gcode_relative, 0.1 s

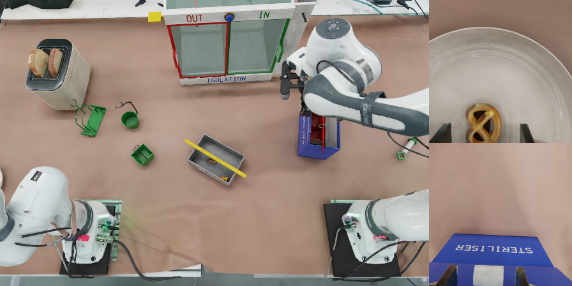R 363 -266 244, -2 -14 -99, 99 -14 0, 55. L 136 992 31, 18 8 -98, 49 -87 1, 63. Camera -50 34 1037, 33 1 -94, -1 -100 -1

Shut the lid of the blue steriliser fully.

T1 G91 G1 X0.0 Y0.0 Z0.0 A0.0 B0.0 C0.0 S55.3
T2 G91 G1 X0.2 Y-0.1 Z-0.6 A0.0 B0.0 C0.0 S63.6
